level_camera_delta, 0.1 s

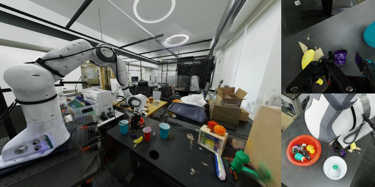R -82 488 644, -30 94 -17, -47 1 88, 49. Camera 559, 0 21 98, 100 1 0

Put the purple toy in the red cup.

R507542501500494500501
